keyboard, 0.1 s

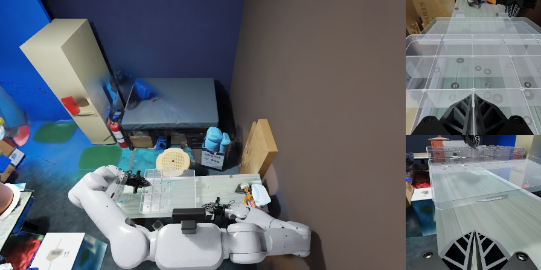R 21 1173 401, -90 31 29, 31 0 95, 0. L -309 1116 509, 79 60 6, 7 0 -100, 2. Camera 1220, 1 77 64, 100 -2 0

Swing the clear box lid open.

R> a10 s1 L> x2
